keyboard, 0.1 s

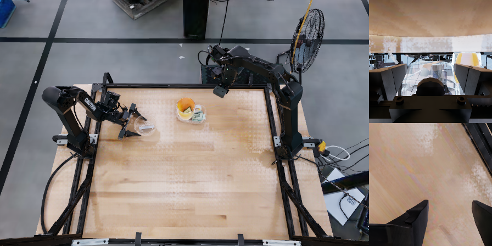R 202 929 601, 1 100 1, 55 -1 83, 41. L -204 991 426, 91 34 -24, 26 -1 97, 77. Camera 1020, 0 91 41, 100 0 0

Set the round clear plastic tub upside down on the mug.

R> x1 L> d1 r6 w1 i1 x10
